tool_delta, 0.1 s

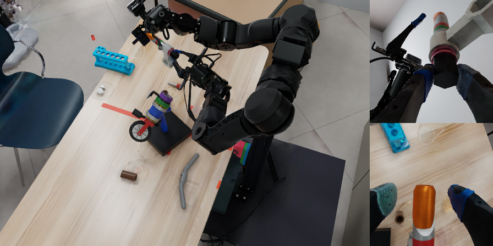R -129 949 1016, -27 79 55, 69 -24 69, 51. L -35 962 920, -72 -6 69, -54 68 -50, 21. Camera 1240, 0 83 56, 100 0 0

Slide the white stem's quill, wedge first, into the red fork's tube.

R506489491505506501501 L490504513497497498479
